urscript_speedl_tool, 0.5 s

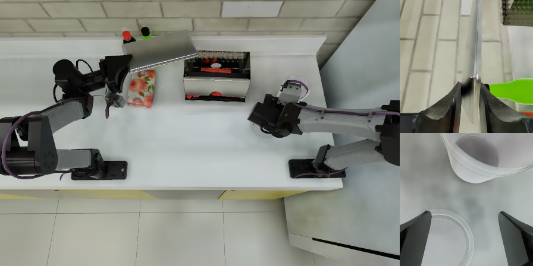R 293 812 362, 32 60 73, 94 -11 -32, 82. L -234 649 478, 94 -1 34, 2 100 -2, 19. Camera 878, -1 94 33, 100 1 0

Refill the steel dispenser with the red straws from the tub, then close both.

speedl(in_tool([-0.046, -0.078, -0.080, 0.67, -0.67, -1.05]), a=5) # right
rq_move(69) # right
speedl(in_tool([0.000, 0.000, 0.000, 0.00, 0.00, 0.00]), a=5) # left
rq_move(255) # left
